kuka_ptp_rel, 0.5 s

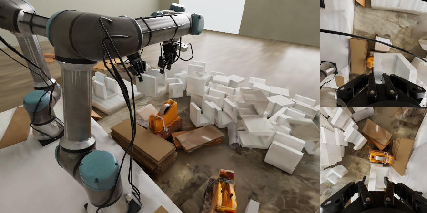R joints 96 -76 77 -90 -79 -94, 566 -58 375, -4 20 -98, -98 -17 0, 62. L joints 52 -91 106 -123 -107 39, 461 16 336, 4 -40 -92, 98 18 -3, 20. Camera -148 -710 754, 61 59 -54, 70 -72 0

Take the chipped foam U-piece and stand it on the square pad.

R: PTP_REL {A1 -3.24, A2 -0.84, A3 -2.22, A4 3.71, A5 -0.07, A6 -3.30}
R: GRIP(62.9)
L: PTP_REL {A1 5.58, A2 -4.77, A3 7.77, A4 -2.74, A5 7.03, A6 -16.12}
L: GRIP(0.0)
